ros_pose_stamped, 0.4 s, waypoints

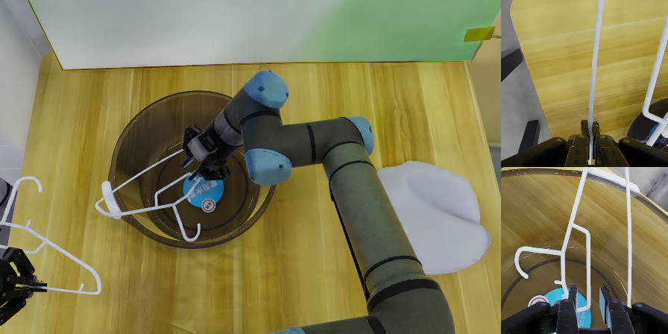R 626 110 131, -18 53 -83, 73 64 25, 27. L 340 352 221, 13 -32 -94, 98 -10 17, 5. Camera 235 -34 1101, 38 1 -92, 6 -100 1
right_pose: {position: {x: 0.6259, y: 0.1101, z: 0.1306}, orientation: {x: -0.366, y: -0.884, z: -0.219, w: 0.190}}
right_gripper: {position: 0.0274}
left_pose: {position: {x: 0.3401, y: 0.3518, z: 0.2214}, orientation: {x: 0.738, y: 0.651, z: -0.058, w: 0.167}}
left_gripper: {position: 0.0047}

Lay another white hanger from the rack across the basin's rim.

right_pose: {position: {x: 0.6107, y: 0.1489, z: 0.0775}, orientation: {x: -0.355, y: -0.883, z: -0.233, w: 0.202}}
right_gripper: {position: 0.0000}
left_pose: {position: {x: 0.3401, y: 0.3518, z: 0.2214}, orientation: {x: 0.738, y: 0.651, z: -0.058, w: 0.166}}
left_gripper: {position: 0.0001}
